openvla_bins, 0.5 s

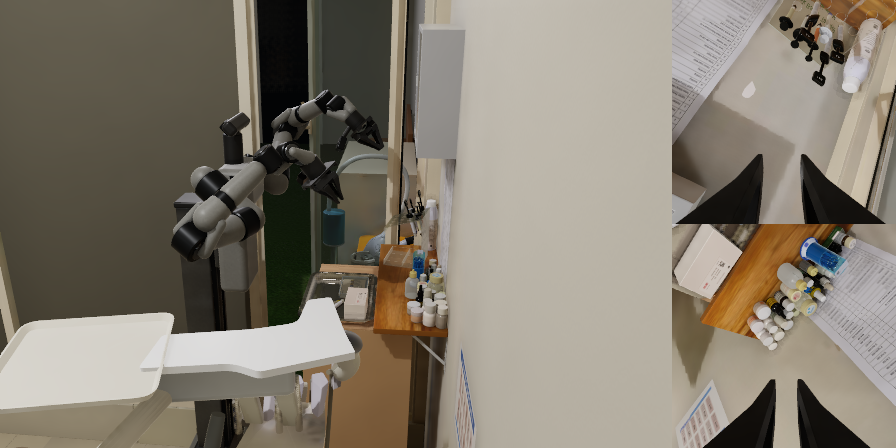R 6 -71 1632, 60 73 32, 64 -68 34, 13. L 140 -252 1906, 70 71 7, -17 8 98, 23. Camera 810, 0 -94 -34

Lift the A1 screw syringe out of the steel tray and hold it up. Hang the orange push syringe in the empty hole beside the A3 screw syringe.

141 172 135 163 162 181 39 152 142 128 109 89 148 66
